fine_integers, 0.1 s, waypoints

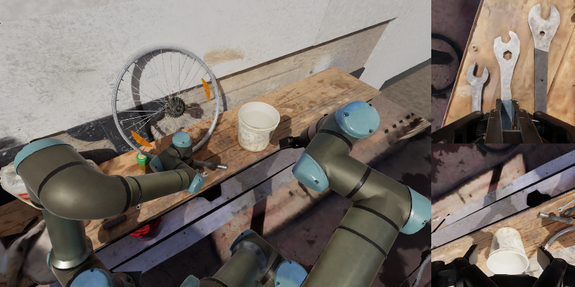R 370 -357 420, 48 -1 -88, -1 100 -2, 87. L 493 53 15, 0 0 -100, 67 75 0, 18. Camera -71 -55 980, 63 -3 -77, -4 -100 1
36981,-35697,42023,-235,26397,-162,8723,49253,5319,1455,-11182,-29326,-31,1795

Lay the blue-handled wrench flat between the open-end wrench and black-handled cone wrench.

36982,-35698,42023,-234,26397,-162,8729,49192,5606,4449,-11201,-29283,42,2775
